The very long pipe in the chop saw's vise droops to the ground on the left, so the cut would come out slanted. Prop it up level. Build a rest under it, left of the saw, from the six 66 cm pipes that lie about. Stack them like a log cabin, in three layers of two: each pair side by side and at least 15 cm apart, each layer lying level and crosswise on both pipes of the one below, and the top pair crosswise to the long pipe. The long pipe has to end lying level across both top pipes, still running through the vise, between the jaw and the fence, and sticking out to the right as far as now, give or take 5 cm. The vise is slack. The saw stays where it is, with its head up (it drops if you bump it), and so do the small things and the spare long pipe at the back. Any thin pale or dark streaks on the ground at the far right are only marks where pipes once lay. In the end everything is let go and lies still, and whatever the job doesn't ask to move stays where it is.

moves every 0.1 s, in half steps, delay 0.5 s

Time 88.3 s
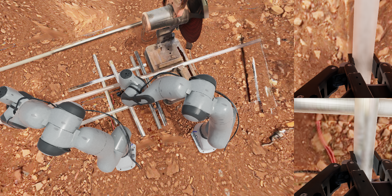C573 R455799344489599494409487461028e552673302 L311779312495600498465500594029e413664267

R495502503504500491490
R501510506
R500508507
R499502505
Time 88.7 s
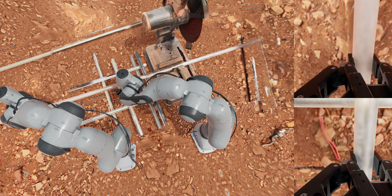C573 R456800347496600498407496465028e550675302 L311779312495600498465500594029e413664267

hold
hold
R499498503502500499521
R499498503502500499521
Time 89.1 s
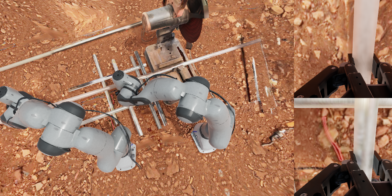C573 R455802347500600499407500464028e547677301 L311779312495600498465500594029e413664267

R499498503502500499521
R503500501502500499515
R504502502502500499505
hold
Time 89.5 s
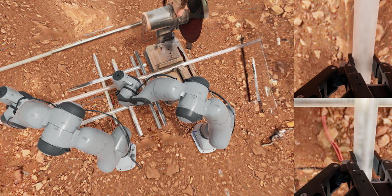C573 R455802347500600499407500464028e547677301 L311779312495600498465500594029e413664267

hold
hold
hold
R502486499 L499504498
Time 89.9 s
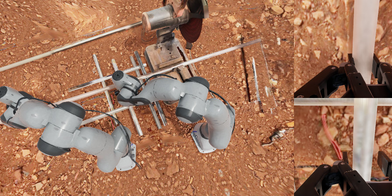C573 R455802347501600500407501464050e547677301 L311779312495600498465500594029e413664267

R502470499 L499510498
R502444499 L499522498
R503430498 L498530501502500499490
R502450499 L498524501
R502452499 L499524503
R501452502 L499524503502500496490
R502448499 L499526503
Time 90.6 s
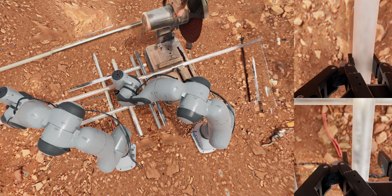C573 R455796348500600500407500464050e549675300 L311781311495600498465500594029e412665267

R503454498 L500528504
R502470499 L499522505
R500470500 L500524504503500498490
R502474499 L502526503
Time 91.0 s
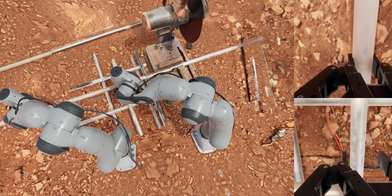C573 R455785348500600501407500464050e553671299 L311786311496600498465501594029e410666268

R502486499 L502522503
R500494500 L500518504501500497490
R500494500 L501514506
R502496499 L502516503
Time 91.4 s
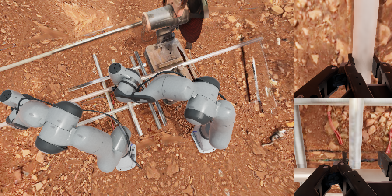C573 R455777348500600500407500464050e555669298 L311791311498600498465501594029e408668269

L504516502
L504516502
L502514503503500498490
L502512503
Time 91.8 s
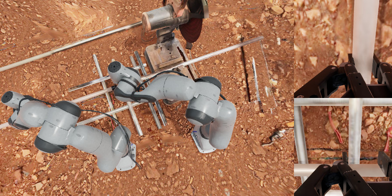C573 R455775348500600500407500464050e556668297 L311794311499600499465501594029e406670270

L504512502
L504510502
L502506503502500499528
L502506503502500499528
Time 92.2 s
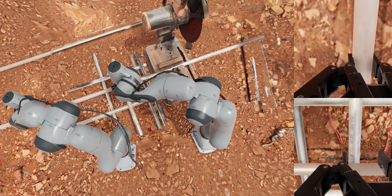C573 R455775348500600500407501464050e556668297 L311796311499600499465501594029e405670270

L504508502502500499528
L508512502501500497520
L511512503501500497512
L509512504
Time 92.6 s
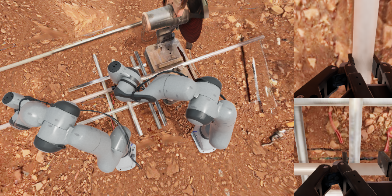C573 R455775347501600500407501464050e556668297 L311796311500600499465501594029e405671270

L508512502
L508512502
L509512504
L509512504
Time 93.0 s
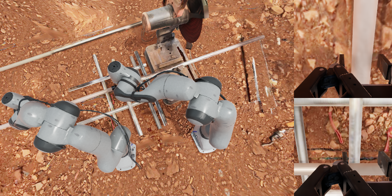C573 R455775347501600500407501464050e556668297 L310796311499600500465500594056e405671270

L508512502
L508512502
L508512502
L508512502
L509512504
L506508503
L504504502
L503502501
L503488501
L503472501
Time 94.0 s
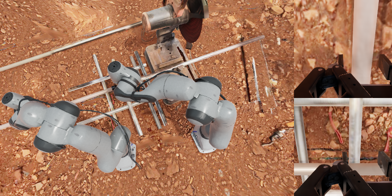C573 R455775347501600500407501464050e556668297 L311797311500600500465500594056e404671270

L504444500
L506428499
L506422499
L504424500
L503438501
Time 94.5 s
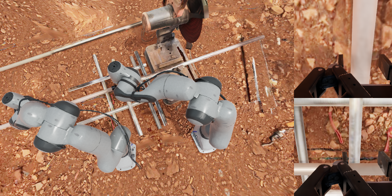C573 R455775347501600500407501464050e556668297 L311794312500600500465500594056e406670269

L504448500
L504470500
L504484500
hold
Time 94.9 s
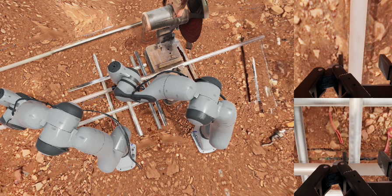C573 R455775347501600500407501464050e556668297 L311778312500600500465500594056e411665267

hold
L503504501
L503504501
hold
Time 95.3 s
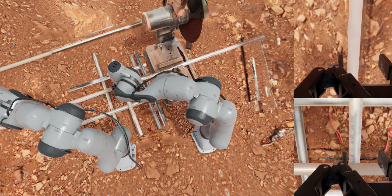C573 R455775347501600500407501464050e556668297 L311769311500600500465500594056e414663266

hold
hold
hold
hold
